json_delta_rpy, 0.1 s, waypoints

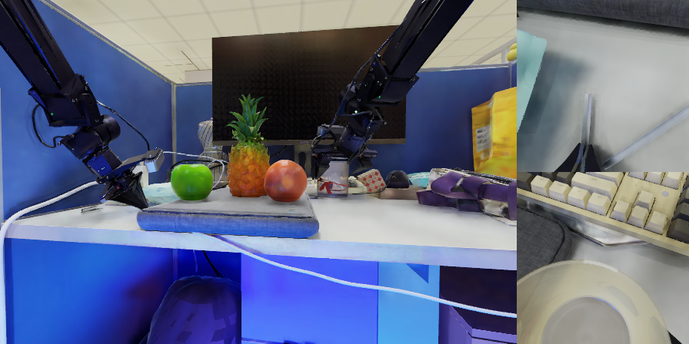R 579 -203 79, 70 20 -69, 26 -97 -2, 76. L 496 243 13, 40 -48 -78, -91 -18 -36, 4. Camera -30 -18 99, 100 1 -2, 1 -100 0

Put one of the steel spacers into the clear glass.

{"right": {"position": {"x": -25.7, "y": -7.2, "z": 25.5}, "rotation": {"roll": -0.2, "pitch": -2.3, "yaw": -0.3}, "grip": 0.69}, "left": {"position": {"x": -4.2, "y": 3.4, "z": 21.1}, "rotation": {"roll": -0.9, "pitch": -1.4, "yaw": -0.4}, "grip": 0.00}}
